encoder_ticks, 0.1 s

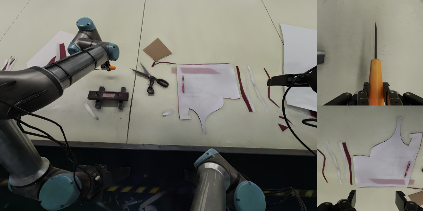R joints 44 -128 111 -95 -71 -42, 369 -413 420, 48 -2 -87, 0 100 -2, 70. L joints 79 -56 83 -117 -90 74, 698 350 73, 0 0 -100, 100 9 0, 27. Camera 114 -17 782, 40 2 -92, 3 -100 0
2553,596,3312,962,1241,1572,70,2947,1410,2997,713,1024,2890,27

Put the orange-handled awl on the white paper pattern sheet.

2553,596,3312,962,1241,1572,70,2814,1446,2935,740,1024,2810,0
